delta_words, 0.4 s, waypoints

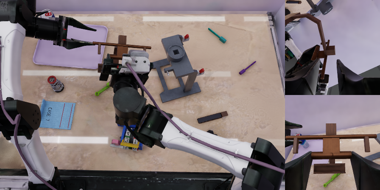R -68 587 346, -6 -1 100, 96 27 6, 70. L -162 582 414, 87 47 14, 18 -57 80, 31. Camera 907, -2 93 37, 100 2 0

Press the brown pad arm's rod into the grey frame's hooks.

R left 25 up 22 away 1 tipaway 7 ccw 2 tipleft 11 close 41 L down 3 away 1 tipaway 0 open 1
